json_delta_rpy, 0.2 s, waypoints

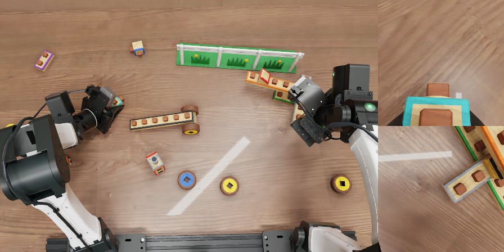R 294 -262 167, 36 4 -93, 62 -76 20, 78. L 407 248 13, 63 -59 -51, -68 -73 0, 31. Camera 20 38 903, 33 -1 -94, -2 -100 0

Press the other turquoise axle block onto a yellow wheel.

{"right": {"position": {"x": -0.2, "y": -0.1, "z": -0.2}, "rotation": {"roll": 0.0, "pitch": 0.1, "yaw": 0.0}}, "left": {"position": {"x": 0.0, "y": 0.1, "z": 0.0}, "grip": 0.00}}
